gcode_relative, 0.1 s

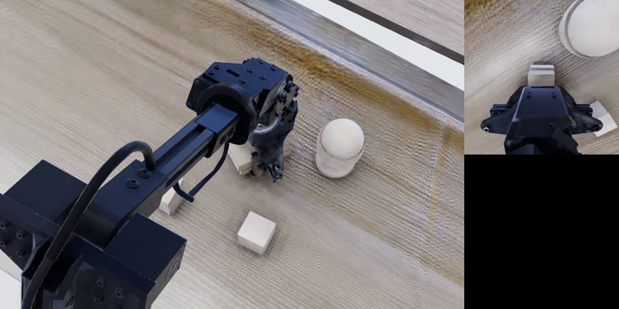R 353 13 22, 0 1 -100, -54 -84 -1, 30. Camera 82 -123 750, 33 20 -93, 52 -86 0

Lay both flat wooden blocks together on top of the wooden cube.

G91 G1 X-9.9 Y-4.7 Z10.6 A0.0 B-0.2 C4.8 S14.9
